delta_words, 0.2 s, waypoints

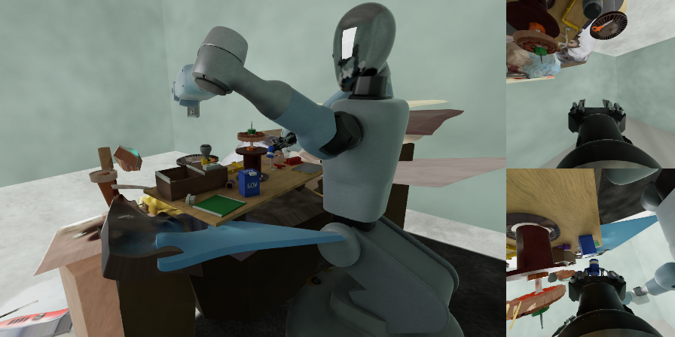R 74 269 1135, -71 29 -64, 59 -25 -77, 30. L -195 26 1224, 5 0 100, -99 -9 5, 55. Camera 1052, 0 29 96, 100 1 0

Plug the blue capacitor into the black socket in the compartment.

R left 1 up 26 away 24 tipnear 8 cw 3 tipleft 4 close 30 L right 0 tipaway 0 open 1
